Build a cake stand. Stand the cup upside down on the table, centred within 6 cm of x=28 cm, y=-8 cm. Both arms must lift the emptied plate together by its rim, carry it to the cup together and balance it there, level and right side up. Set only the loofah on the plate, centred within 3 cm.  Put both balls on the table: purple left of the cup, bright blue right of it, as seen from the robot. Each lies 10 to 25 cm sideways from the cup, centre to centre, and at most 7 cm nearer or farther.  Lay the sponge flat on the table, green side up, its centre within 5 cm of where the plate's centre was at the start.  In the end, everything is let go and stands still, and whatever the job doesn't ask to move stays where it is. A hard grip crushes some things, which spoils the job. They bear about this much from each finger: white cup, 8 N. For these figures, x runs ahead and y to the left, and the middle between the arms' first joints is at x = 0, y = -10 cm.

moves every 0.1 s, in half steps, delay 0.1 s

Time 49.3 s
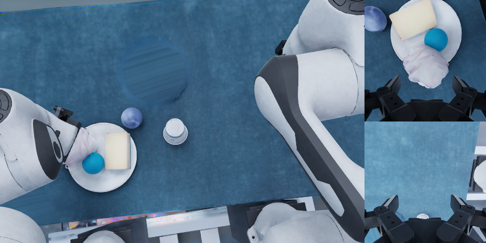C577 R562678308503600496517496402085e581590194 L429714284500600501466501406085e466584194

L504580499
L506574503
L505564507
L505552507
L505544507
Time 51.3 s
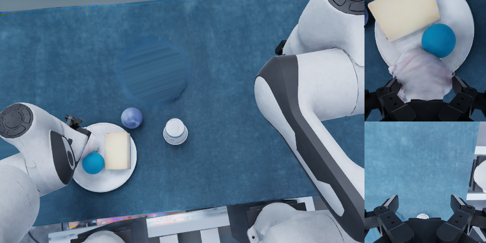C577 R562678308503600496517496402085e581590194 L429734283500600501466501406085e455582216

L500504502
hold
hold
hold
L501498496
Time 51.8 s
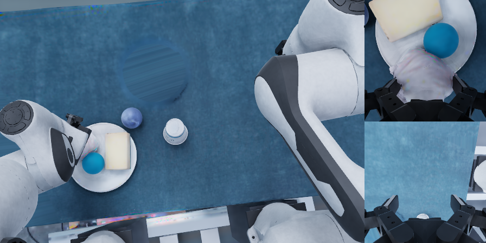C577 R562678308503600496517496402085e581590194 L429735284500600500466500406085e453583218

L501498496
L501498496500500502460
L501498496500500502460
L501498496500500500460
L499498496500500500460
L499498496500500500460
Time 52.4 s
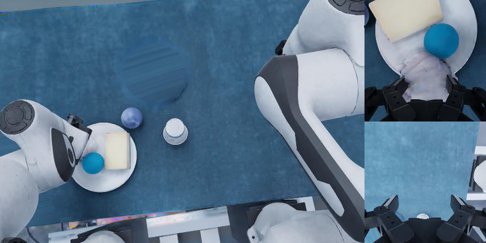C577 R562678308503600496517496402085e581590194 L430735284500600500466500406059e453583218

L499498496500500500460
L501498496500500500460
L501498496500500500460
L501498496500500500460
L501498496
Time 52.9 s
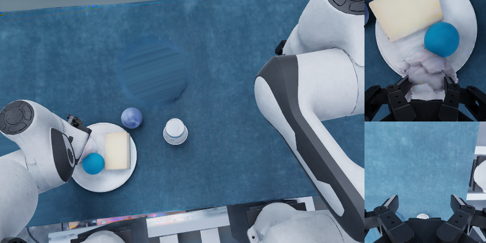C577 R562678308503600496517496402085e581590194 L429734284500600500466500406051e453583218

L501498496
L501500496
hold
L502482498
L502462498
L502434498
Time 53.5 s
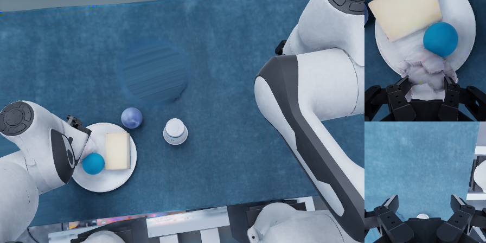C577 R562678308503600496517496402085e581590194 L429734284500600500466500406051e454583217

L502412500
L505424507
L506444513
L510466516506504499490
L510482512
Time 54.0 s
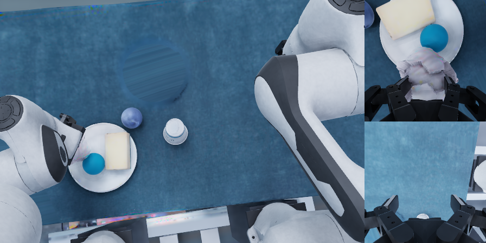C577 R562678308503600496517496402085e581590194 L428724282499600499467498406051e461583204

L510490512
L510492512
L508492511
L506492511
L503492509
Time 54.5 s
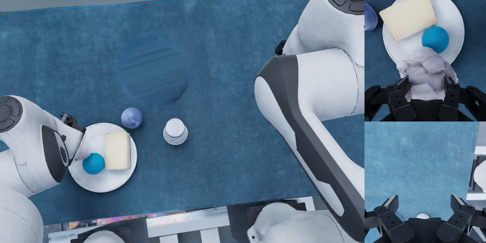C577 R562678308503600496517496402085e581590194 L429723283499600500466500406051e462583202

L501494506
L499496504
L499498504
hold
hold
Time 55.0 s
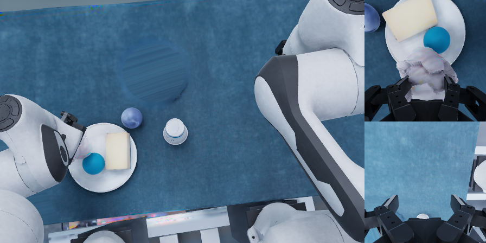C577 R562678308503600496517496402085e581590194 L430722284500600501465501406051e462583202

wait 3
L489502529498494500490
L479500557498488500490
L472500573498484500490
L466504586496482499490
L463510591496480501490
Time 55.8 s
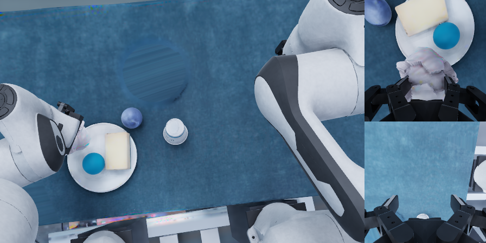C577 R562678308503600496517496402085e581590194 L428720291501600502470502405051e460583206

L464512589494482501490
L463516591494480501490
L463518595494480501490
L462518599496480501490
L469518578496484501490
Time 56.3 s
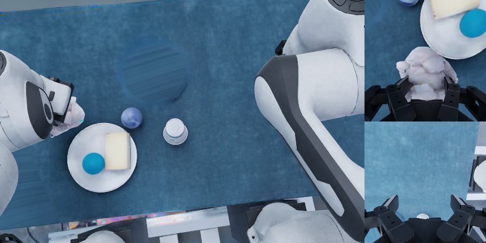C577 R562678308503600496517496402085e581590194 L422719306501600502481502402051e452583219

L473530571496484501490
L476536561495486503490
L477538553495486503490
L484544540497490504490
L486544526498494502490
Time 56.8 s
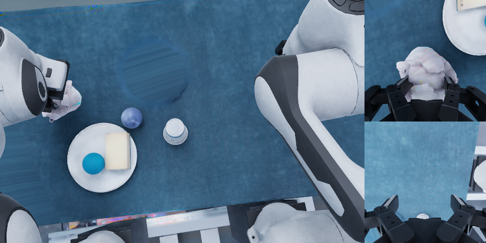C577 R562678308503600496517496402085e581590194 L419723318501600500489501401051e444586231

L488542514
L488534512
L488530512503498505490
L488528512503498507490
L488528510503498507490
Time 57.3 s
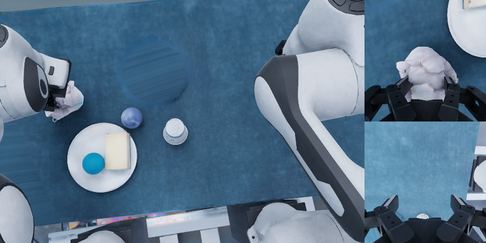C577 R562678308503600496517496402085e581590194 L419728319502600498491498400051e441588236

L490526511503498505490
L490524511505498505490
L490522513505498505490
L490518511503498505490
L492516511503500505490
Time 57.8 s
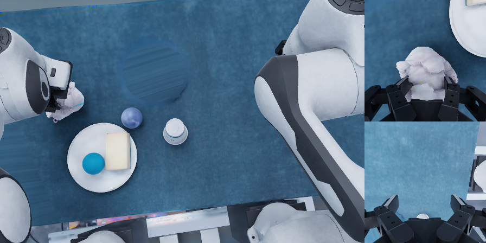C577 R562678308503600496517496402085e581590194 L418731319502600498491499400051e440589238

L493514509503500505490
L493512509503500505490
L493512509503498505490
L493512509503498505490
L494512509
L495510505
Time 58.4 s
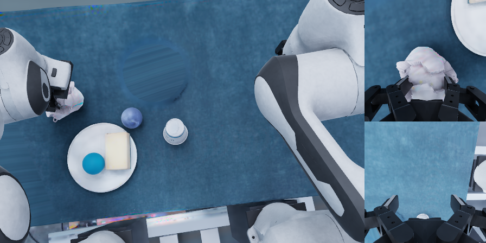C577 R562678308503600496517496402085e581590194 L418731320501600499491499400051e439589238

L497506504
L498502502
hold
hold
hold
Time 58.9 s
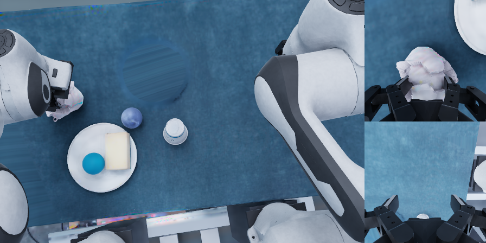C577 R562678308503600496517496402085e581590194 L417733320500600500492500400051e438590239

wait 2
L502500498500502500534
L502500498500502500534
L502500498500500500534
L502500498500500500527
L500498500500500500518
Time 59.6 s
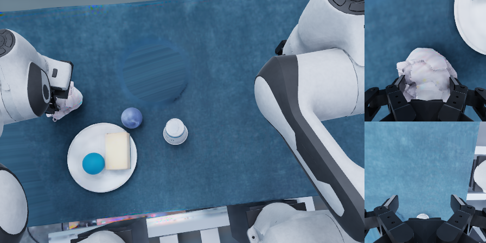C577 R562678308503600496517496402085e581590194 L417733320500600500492500400072e438590239

L500498500500500500509
hold
hold
hold
hold
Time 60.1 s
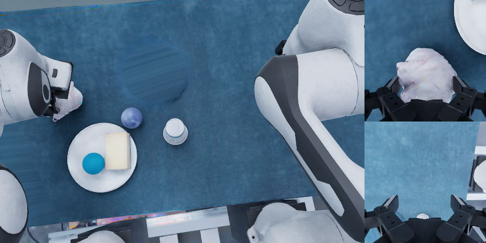C577 R562678308503600496517496402085e581590194 L417733320500600500492500400085e438590239

hold
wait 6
R526500514 L500468500
R550500530 L500438500
R570498541502500502500 L503416496
R585498554 L508404487496500499500
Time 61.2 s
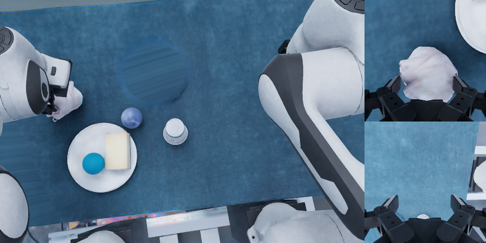C577 R565678308502600496517496401085e581589195 L417729321499600500492500400085e439589238

R591498563504498501500 L514404478494500497500
R587498564 L517416472492498497500
R587500566504496499500 L527438456486496496500
R587500566 L540460441481494495500
R583500564 L544474436481492495500
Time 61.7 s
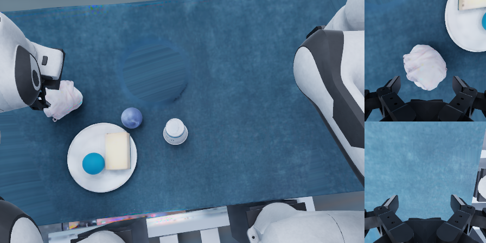C577 R580677316500600498516498401085e581587200 L417715318498600496493496400085e446585228

R583498562502496500500 L554486426477488494500
R583498562 L562492413474486496500
R585498562 L570496404472486496500
R569500553 L561496421480488497500
R546502540 L559504420478488497500
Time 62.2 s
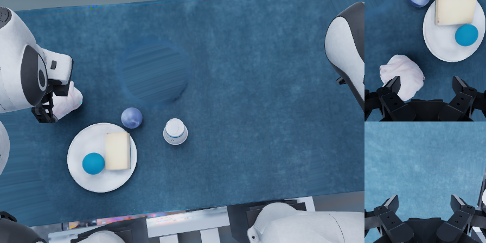C577 R592677323498600499516500401085e581585208 L423713308499598482499482402085e450584224

R526502528 L560510416476486496500
R515500521503496496500 L555514424478486497500
R513498518503496496500 L556526424476486496500
R514498516503496496500 L556534424476486496500
R512500512 L556538428474486496500
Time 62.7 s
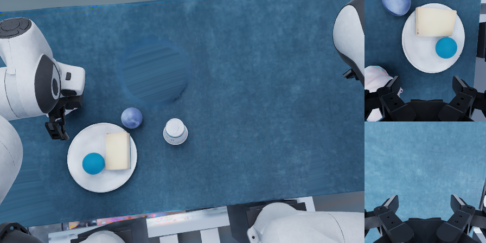C577 R596677327499600500516500401085e581584212 L432716294501595468506468406085e452583222

R509502507 L547530449483490495500
R505502505 L541530458485490494500
L536530465485490494500
L536530465485490494500
L535530469485492496500
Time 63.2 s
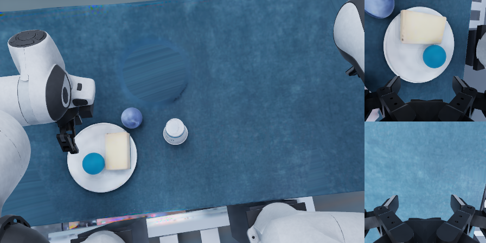C577 R598677329500600500517500402085e581584214 L436721286503591459511459409085e451584224

L533526473486494496500
L530522474488494496500
L528520476488494496500
L526518478490494496500
L524518477490496496500
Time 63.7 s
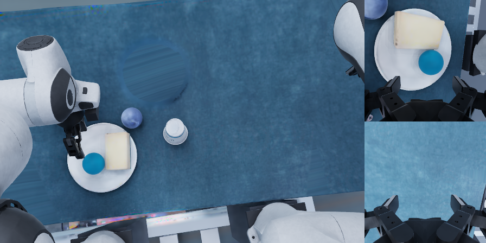C577 R598677329500600500517500402085e581584214 L439726283505589454513454412085e449585228

L524516477490496496500
L521512481492496497500
L519508485494498497500
L518504487
L518502489
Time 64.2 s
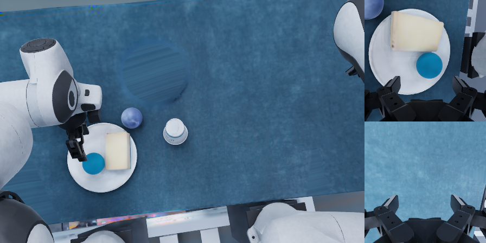C577 R598677329500600500517500402085e581584214 L440728282506588452514452413085e448585230

L516502488
L516502488
L516502490
L511500492
L505500495
hold
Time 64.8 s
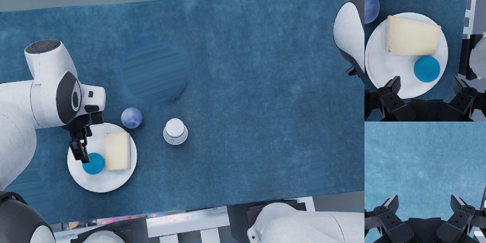C577 R598677329500600500517500402085e581584214 L442728280506587451513451414085e449585230

hold
hold
hold
hold
hold
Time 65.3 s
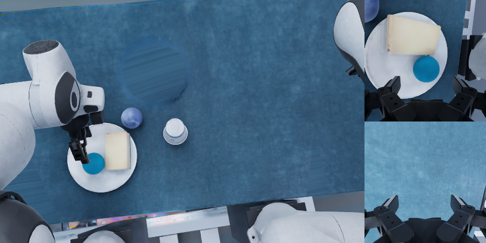C577 R598677329500600500517500402085e581584214 L442728280507587451514450414085e448585230

L502522488
L503542478
L504546476
L501552478
L499550482
L498546486
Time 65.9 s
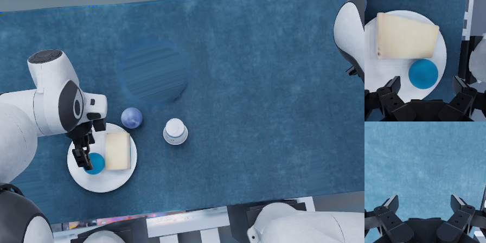C577 R598677329500600500517500402085e581584214 L443733276509586449514449415085e447586232

L495540491
L493534493503502505500
L492530497503502505500
L490528496503502507500
L490528496503504507500
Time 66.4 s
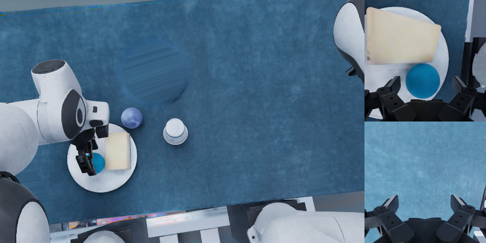C577 R598677329500600500517500402085e581584213 L444738273510585449514448416085e445587235

L490524498505504507500
L492524501505504505500
L492522501505504505500
L490518500503504505500
L490516502503504505500
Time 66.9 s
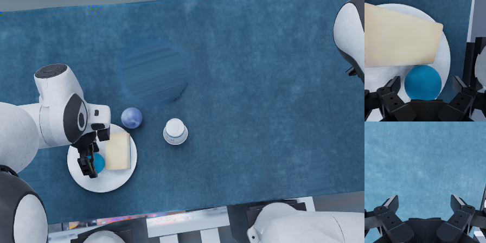C577 R597677329500600500517500402085e581584213 L444741271510586449514448416085e444588237

L489514504505504505500
L489512506505504507500
L489510506505504507500
L491510507505502505500
L493508505
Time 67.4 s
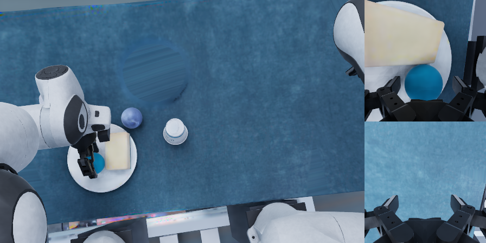C577 R597677329500600500517500402085e581584213 L444742271509586450514449415085e444588237

L495506503
L496504501
hold
hold
hold
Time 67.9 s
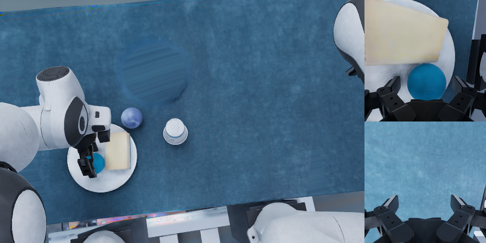C577 R597677329500600500517500402085e581584213 L443743272507587451514450414085e444588238

hold
L500500500500500500460
L500500500500500500460
L500500500498500500460
L500500500498500500460
L500498500500500500460
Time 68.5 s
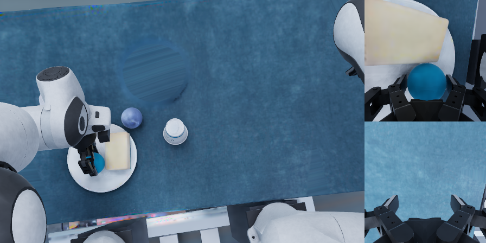C577 R597677329500600500517500402085e581584213 L443743272507587451514450414058e444588238

L500498500500500500460
L500498500500500500460
L500498500500500500460
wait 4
L500480500
L500460500
L500432500
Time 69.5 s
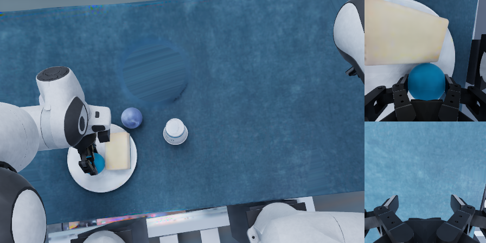C577 R597677329500600500517500401085e581584213 L443742272507587451514450414053e444588237

L502406500
L506420501
L508440501
L510464498
L515482494
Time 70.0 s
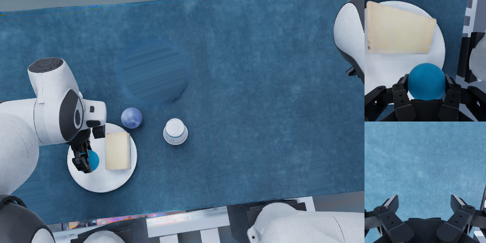C577 R597677329500600500517500401085e581584213 L441732273505587451516451414053e449585229

L516490490497502493490
L518490491497502493490
L513492494
L509492497
L502494498
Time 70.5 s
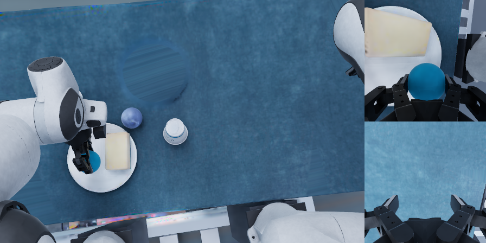C577 R597677329500600500517500401085e581584213 L443731272507586450514450415053e450584228

L500496500
hold
hold
hold
hold
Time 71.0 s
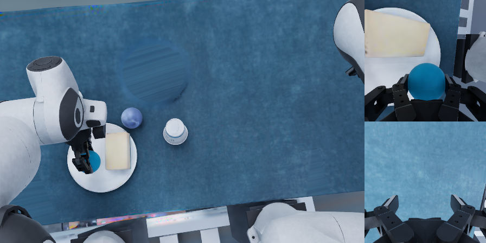C577 R597677329500600500517500401085e581584213 L443730272507586450514450415053e451584226

L527466508502508500490
L554432517502518500490
L577404526502526500490
L589390536504530503490
L587404540506528503490
L583426539504526501490
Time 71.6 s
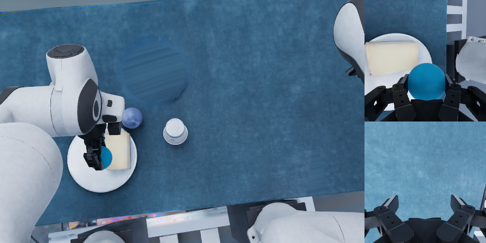C577 R597677329500600500517500402085e581584213 L455719274501586450503450414053e457583218

L570448533502520500490
L572470534500518500490
L577482536498518498490
L583490537498516500490
L591496541498516500490
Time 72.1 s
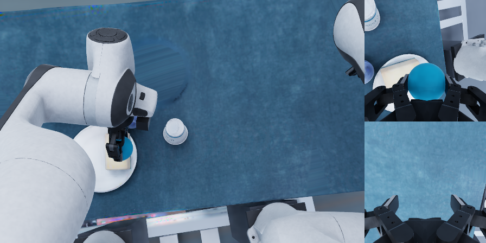C577 R597677329500600500517500402085e581584213 L469709279493588453489452413053e462583213

L594502543496516499490
L596504543496516499490
L598506546496514499490
L596508547496514501490
L593508551495516503490
